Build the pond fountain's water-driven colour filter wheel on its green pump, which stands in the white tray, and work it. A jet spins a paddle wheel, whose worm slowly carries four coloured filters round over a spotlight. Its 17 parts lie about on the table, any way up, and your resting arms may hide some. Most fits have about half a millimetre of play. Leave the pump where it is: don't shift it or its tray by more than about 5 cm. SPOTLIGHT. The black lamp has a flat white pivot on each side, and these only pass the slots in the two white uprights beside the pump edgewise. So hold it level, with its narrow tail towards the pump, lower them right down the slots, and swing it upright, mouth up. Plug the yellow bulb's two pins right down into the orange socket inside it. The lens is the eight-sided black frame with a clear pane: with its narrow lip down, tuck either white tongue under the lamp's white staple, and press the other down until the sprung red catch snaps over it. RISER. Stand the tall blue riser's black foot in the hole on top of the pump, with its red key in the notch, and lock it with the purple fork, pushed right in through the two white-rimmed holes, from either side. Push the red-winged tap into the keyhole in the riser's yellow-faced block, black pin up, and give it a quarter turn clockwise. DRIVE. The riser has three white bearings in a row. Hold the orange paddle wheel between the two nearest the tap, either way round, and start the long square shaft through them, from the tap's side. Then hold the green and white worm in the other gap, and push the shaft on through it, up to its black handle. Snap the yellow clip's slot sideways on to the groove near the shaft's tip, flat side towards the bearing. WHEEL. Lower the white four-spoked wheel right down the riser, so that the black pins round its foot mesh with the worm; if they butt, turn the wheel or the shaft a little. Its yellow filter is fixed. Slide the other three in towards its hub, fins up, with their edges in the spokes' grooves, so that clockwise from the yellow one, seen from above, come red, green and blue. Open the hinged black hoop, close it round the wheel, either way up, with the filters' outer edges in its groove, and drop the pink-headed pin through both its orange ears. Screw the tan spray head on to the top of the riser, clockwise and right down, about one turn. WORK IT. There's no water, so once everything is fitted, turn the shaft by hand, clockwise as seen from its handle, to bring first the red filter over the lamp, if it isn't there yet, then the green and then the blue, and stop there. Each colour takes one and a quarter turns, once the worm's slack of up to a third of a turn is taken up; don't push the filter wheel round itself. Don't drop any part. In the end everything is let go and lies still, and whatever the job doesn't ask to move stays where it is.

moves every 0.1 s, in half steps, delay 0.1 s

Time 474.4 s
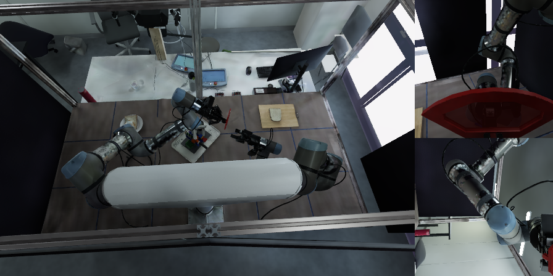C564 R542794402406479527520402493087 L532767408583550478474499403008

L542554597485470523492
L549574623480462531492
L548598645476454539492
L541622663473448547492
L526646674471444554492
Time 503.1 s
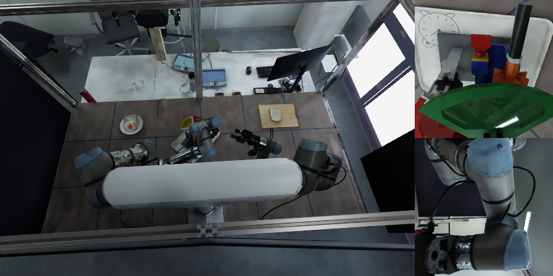C564 R542794402406479527520402493087 L486843434459586529443501418009

L508506504
L506504500
L504504498
hold
hold
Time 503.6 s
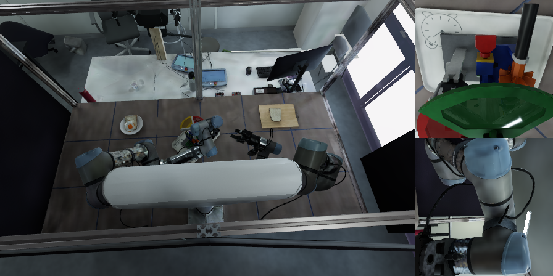C564 R542794402406479527520402493087 L487844435459586530442501419009

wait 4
L498506500
L498512500
L498514500
L498520500
L496522500
L496522502
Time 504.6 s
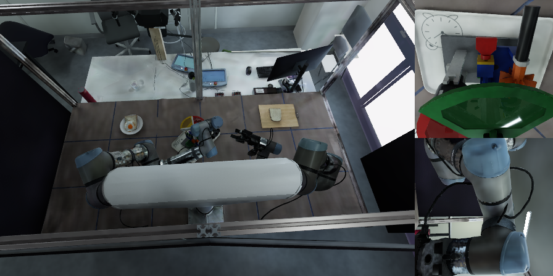C564 R542794402406479527520402493087 L488845435459586530442501418008

L496522502
L498520502
L498520502
L498520500
L498516500
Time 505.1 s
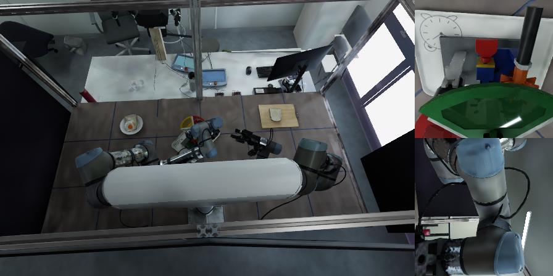C564 R542794402406479527520402493087 L488847435459586530442501418008

L498514500
L496512502
L496510502
L496510502
L494508504
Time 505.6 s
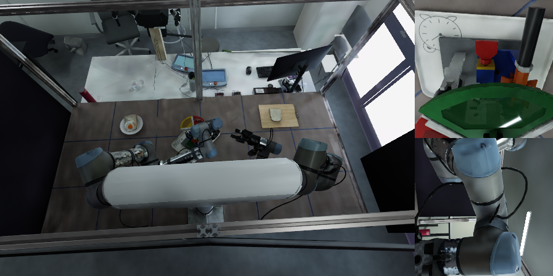C564 R542794402406479527520402493087 L487849435459586530442501418008

L494506504
L494506504
L492504504
L492504506
L492504506
L492502508
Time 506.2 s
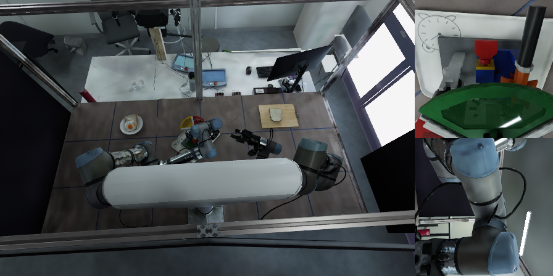C564 R542794402406479527520402493087 L487849435459586530442501418008

L490502507
L492502508
L492500508
L492500508
L492500506
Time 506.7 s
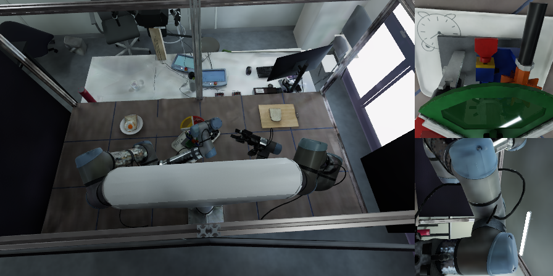C564 R542794402406479527520402493087 L486850435459586530442501418008

L490500505
L490500505
L490500507
L492500506
L494500506
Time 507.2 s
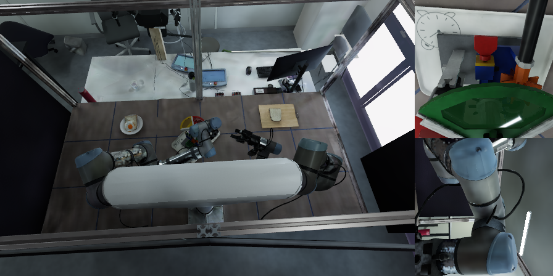C564 R542794402406479527520402493087 L485849436459586530442501418008

L496500506
L496500504
L496500504
L498500504
L498502502
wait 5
L500500498498500500514
L500500498498500500508
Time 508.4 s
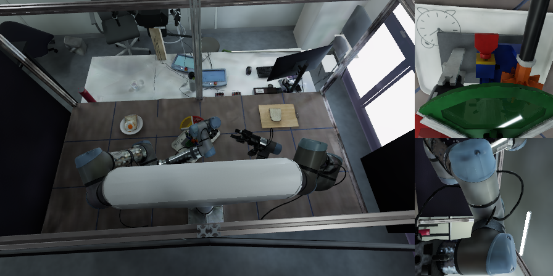C564 R542794402406479527520402493087 L485849437459586530442501418008

L500500498498500500508
L500500498498500500508
L500500498500500500506
hold
hold
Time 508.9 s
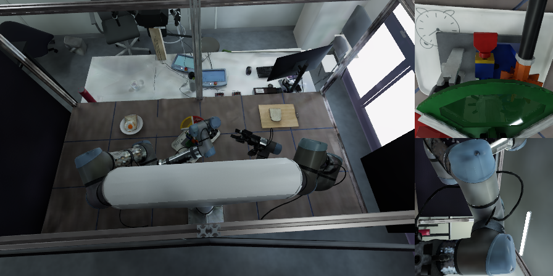C564 R542794402406479527520402493087 L485849437459586530442501418016

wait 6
L508486494
L515472491
L519440487
L525410485
L521420489
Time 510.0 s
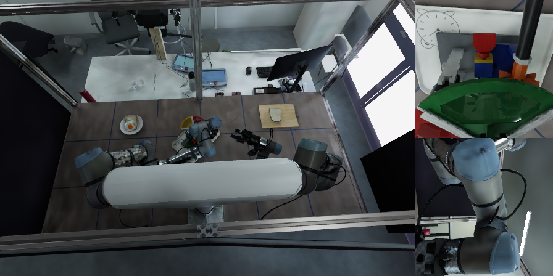C564 R542794402406479527520402493087 L486844435459586530442501418016

L514440493
L508460498
L506478500
L504486502
L504490502
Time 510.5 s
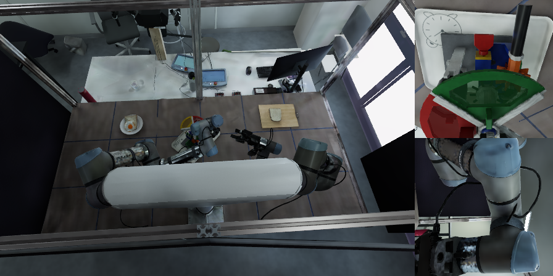C564 R542794402406479527520402493087 L488839434459586530442501418016

L502492502
L502496502
hold
hold
hold
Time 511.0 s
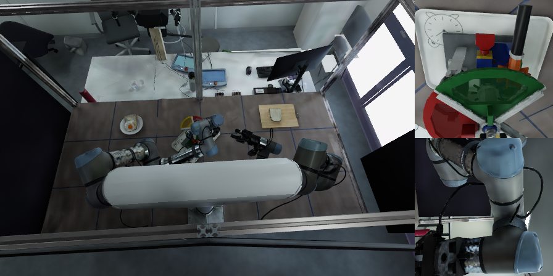C564 R542794402406479527520402493087 L488838434459586530442501418016

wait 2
R502504500502500498500
R510516499508500492500
R522532495517502483500
R541552490528504472500
R557572485538506460500
R575590480549506451500
R592602473557504443500
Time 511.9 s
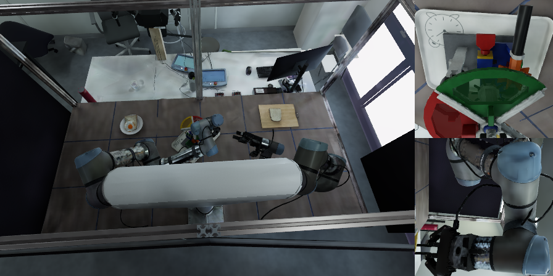C564 R547801401404488527507402481087 L488838434459586530442501418016

R606612468564500436500
R620616461566496432500
R631618454568492428500
R639616448568486428500
R643610444566482430500
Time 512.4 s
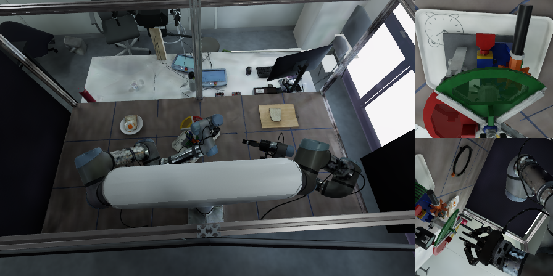C564 R566820394405515526473420446087 L488838434459586530442501418016

R642600440562480432500
R638590440556478437500
R628576441547476443500
R613564447541478452500
R593548453532480462500
